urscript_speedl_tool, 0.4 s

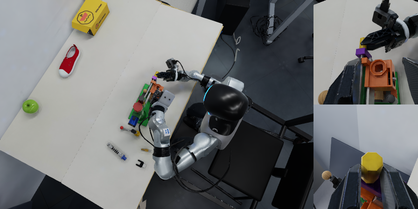R 4 1006 402, -89 -45 -12, -46 86 20, 16. L 25 891 276, 15 48 86, 86 36 -35, 39. Camera 1159, 0 97 24, 100 0 0

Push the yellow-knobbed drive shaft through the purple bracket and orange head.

speedl(in_tool([-0.001, -0.001, 0.002, 0.01, 0.00, -0.01]), a=5) # right
rq_move(255) # right
speedl(in_tool([0.000, 0.000, 0.000, 0.00, 0.00, 0.00]), a=5) # left
rq_move(129) # left
